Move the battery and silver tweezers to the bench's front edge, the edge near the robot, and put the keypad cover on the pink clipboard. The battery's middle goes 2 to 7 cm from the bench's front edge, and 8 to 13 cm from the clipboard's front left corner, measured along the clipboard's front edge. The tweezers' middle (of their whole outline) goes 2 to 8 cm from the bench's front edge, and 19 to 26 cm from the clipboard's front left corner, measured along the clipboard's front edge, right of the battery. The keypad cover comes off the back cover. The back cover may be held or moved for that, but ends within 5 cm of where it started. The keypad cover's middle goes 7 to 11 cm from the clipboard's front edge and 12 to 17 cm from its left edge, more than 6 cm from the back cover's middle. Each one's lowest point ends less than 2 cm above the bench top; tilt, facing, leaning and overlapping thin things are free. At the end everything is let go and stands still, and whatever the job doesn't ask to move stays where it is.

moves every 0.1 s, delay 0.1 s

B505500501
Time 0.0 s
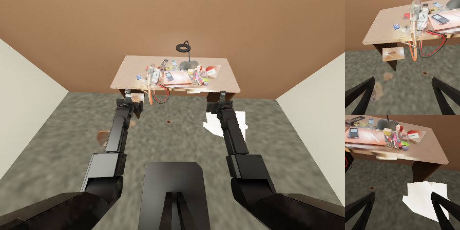C560 R576629351509553585599484499099e583606233 L438628351489553584599517502099e435606233

R502499501 B510501500
R502499501 B514501500
R501499501 B518502500
B520502500
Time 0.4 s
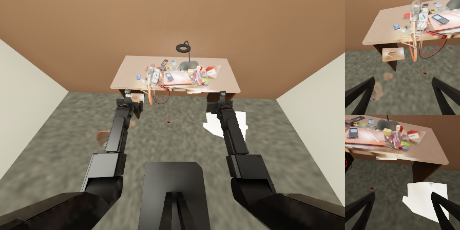C560 R572629351510553584599484498099e578606233 L434628352490553584599517502099e430606235

R501499501 B521503500
R502499501 B521503500
B521503500
B521503500
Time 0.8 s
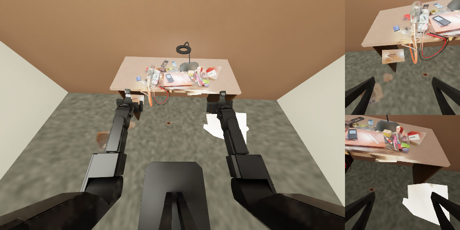C560 R577627352509553585599484500099e584604234 L439626351489553584599517503099e436604234

B521503500
B521503500
B521504500
B521504500
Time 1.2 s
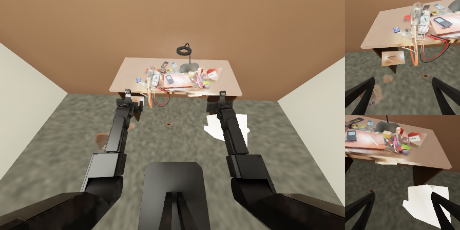C560 R579630349510553584599484498099e584607232 L441630352490553584599517501099e436607234

B521504500
B521503500
B521503500
B521503500
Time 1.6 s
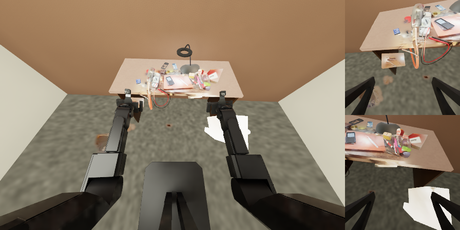C561 R572631348511553584599484497099e577608230 L434630350490553584599517501099e429607233

B521503500
B521503500
B521503500
B521503500
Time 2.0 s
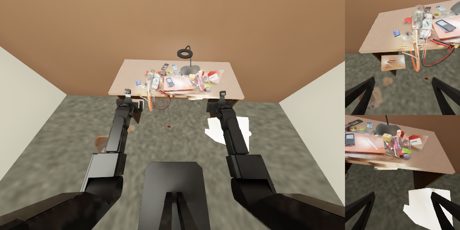C560 R575629349511553584599484497099e580606231 L437628352491553584599517500099e431605234

B521503500
B521503500
B521504500
B520504500
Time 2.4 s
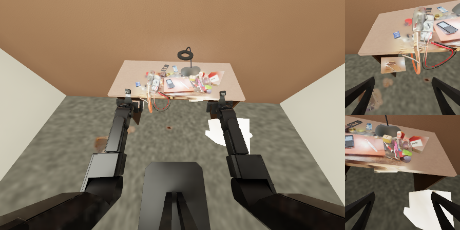C559 R575628352509553585599484499099e582605234 L437627352489553584599517502099e434605234

B520504500
B520503500
B521503500
B521503500
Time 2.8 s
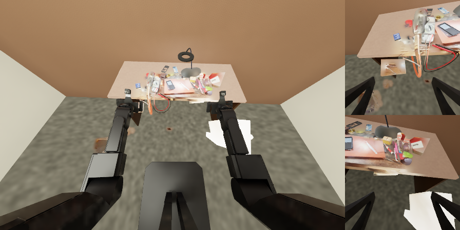C560 R573630349509553585599484500099e581607231 L435629348488553584599517503099e433606230

B521503500
B521503500
B521503500
B521503500
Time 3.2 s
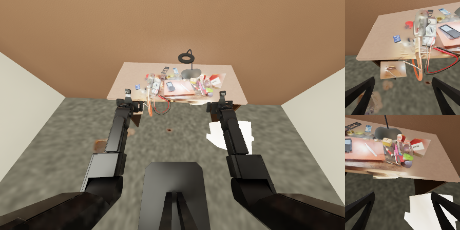C559 R575630353511552584599484497099e580607235 L437629356491553584599517500099e432606238

B521503500
B521504500
B521504500
B521504500
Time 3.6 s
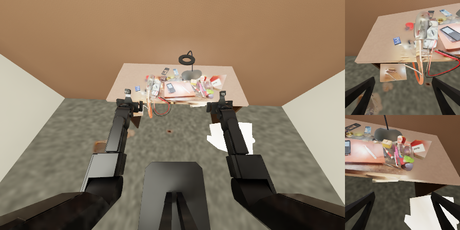C560 R576630351510552584599484498099e582607234 L438630354490553584599517501099e434607236

B521503500
B521503500
B521503500
B521503500
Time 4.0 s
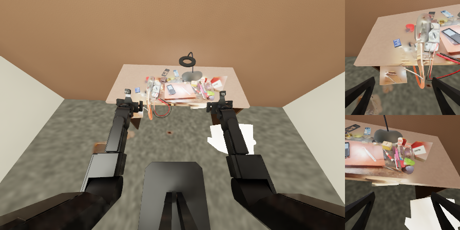C560 R573629351510552585599484499099e580606233 L435628352489553584599517502099e431605234

B521503500
B520503500
B520503500
B520503500
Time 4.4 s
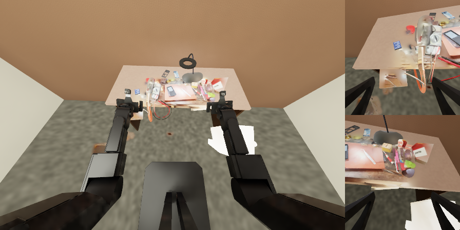C560 R575627351509552585599484499099e582604233 L437626351489553584599517502099e434603234

B521504500
B521504500
B521504500
B521503500
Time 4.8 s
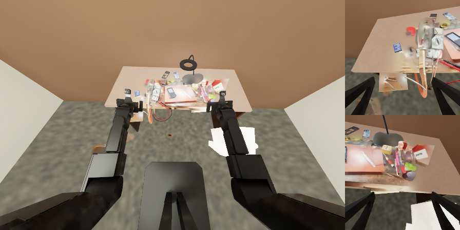C560 R575627346510552585599484499099e581604228 L437627347489553584599517502099e433604229

B521503500
B521503500
B521503500
B521503501
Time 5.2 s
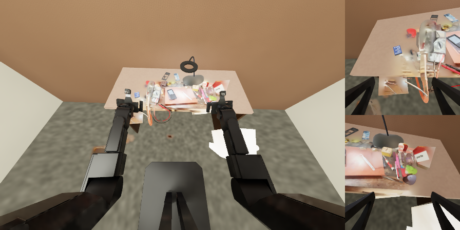C560 R571630352510552585599484498099e577607235 L433630354490553584599517501099e429607236

B521503501
B521503500
B521503500
B521504500
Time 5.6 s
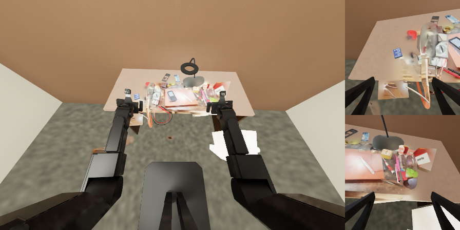C560 R575629351509552585599484499099e582606233 L437628351489553584599517502099e434605233

B521504500
B521504500
B521503500
B521503500
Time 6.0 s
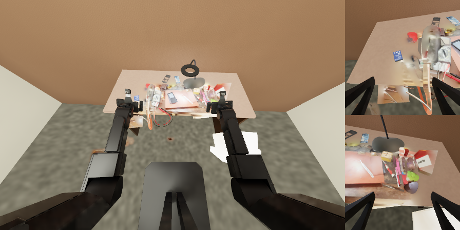C560 R573629350510552585599484498099e580606233 L435629352490553584599517502099e431606234

B521503500
B520503500
B520503500
B520503500
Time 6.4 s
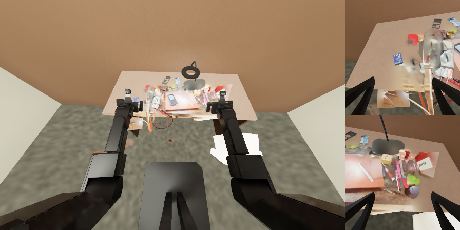C561 R575630348510552584599484498099e580607230 L437629350490553584599517501099e432606233

B521503500
B521503500
B521503500
B521504500
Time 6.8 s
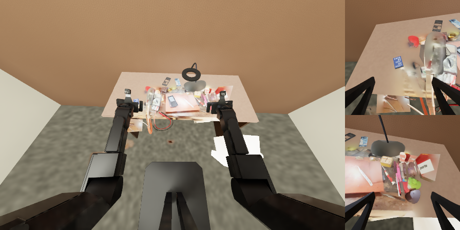C560 R574631349509553585599484499099e581608232 L436631350489553584599517502099e433608232

B521504500
B521504500
B521503500
B521503500
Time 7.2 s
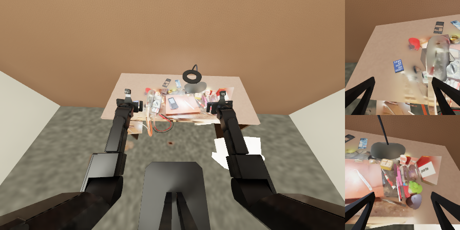C559 R575629354510553585599484498099e581606236 L437628355490553584599517501099e433606237

B521503500
B521503500
B521503500
B521503500
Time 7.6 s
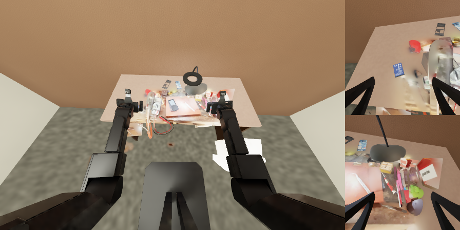C560 R578628351509553585599484499099e584605234 L440627352489553584599517502099e436605234

B521503500
B521503500
B521503500
B521504500
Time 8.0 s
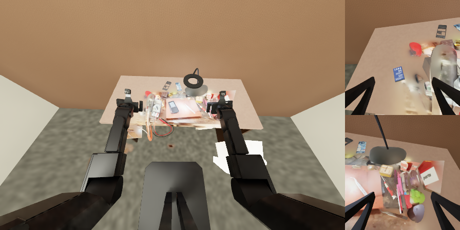C560 R574631353510553585599484498099e580608235 L436630354490553584599517502099e432608236

B520504500
B520504500
B520503500
B521503500
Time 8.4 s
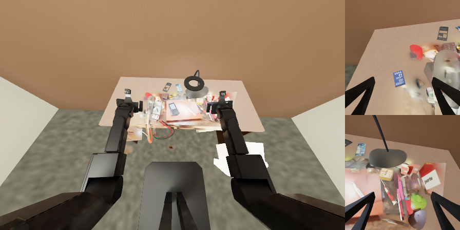C560 R574630345511553584599484497099e579607228 L436629348491553584599517500099e431607230

B521503500
B521503500
B521503500
B521503500
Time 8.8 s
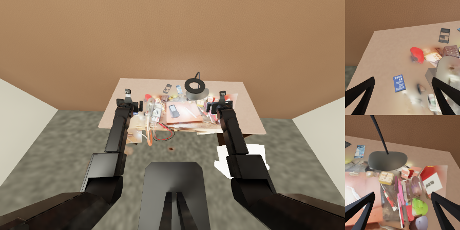C560 R576627351510553585599484498099e583604233 L438627352490553584599517502099e435604234

B521503500
B521503500
B521503500
B521504500
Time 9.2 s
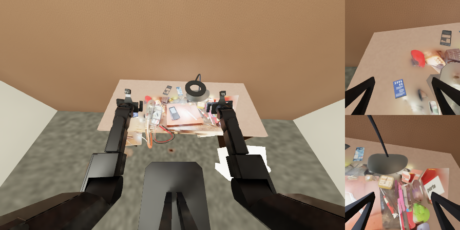C560 R575631355510553585599484498099e581608237 L437630356490553584599517501099e433608238

B521504500
B521504500
B521503500
B521503500
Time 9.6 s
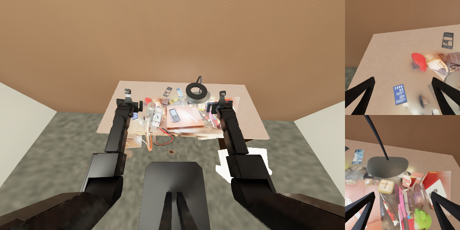C561 R571633349509553585599484499099e579610231 L433633349489553584599517503099e430610231

B521503500
B520503500
B520503500
B520503500
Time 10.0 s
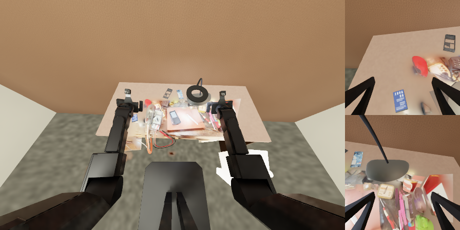C559 R577631352510553585599484498099e584607235 L439630353490553584599517502099e435607236

B516503500
B511502500
B506502500
hold
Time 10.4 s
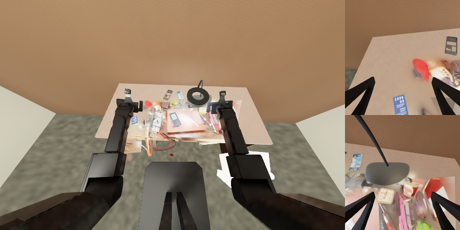C561 R575631348510553585599484498099e581608230 L437630350490553584599517501099e433608232

hold
hold
L499506497497499499500
L497511494494497498500
L495519489490494495491
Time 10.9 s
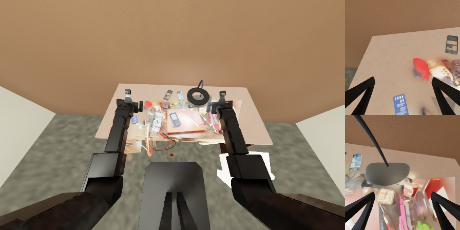C561 R575631348510553585599484498099e581608230 L437631349490554583599517501099e433608232

L494525485487492493491
L493530483486491492488
L493532483485492492493
L493533483484491492489
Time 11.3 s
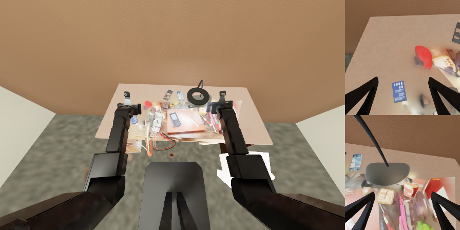C561 R575631348510553585599484498099e581608230 L434640343487570571599510508085e435608232

L492533483484491492493
L495531486486491491489
L494527488488492493493
L497521492491494494500
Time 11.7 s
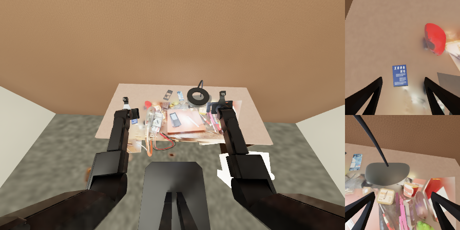C561 R575631348510553585599484498099e581608230 L430651336487584553598504518070e436609233

L499519496493496495500
L500517499495497496500
L500517499495497497500
L500515498496497497500
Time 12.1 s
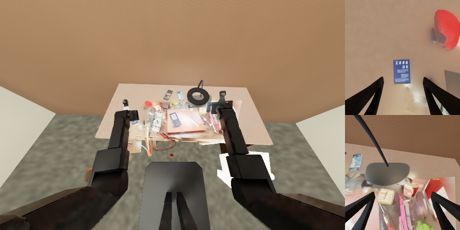C561 R575631348510553585599484498099e581608230 L429658334488589545598502522068e437608235

L500513498497497497500
L501508499498498497500
L503508501
L502508504
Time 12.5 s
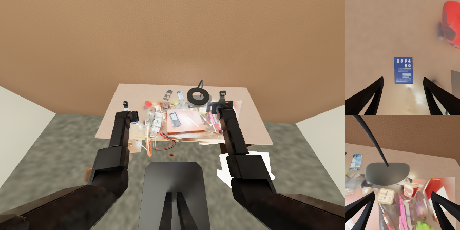C561 R575631348510553585599484498099e581608230 L428661333488590541597502524068e437608236

L502509504
L502509502
L502507501
L502505500
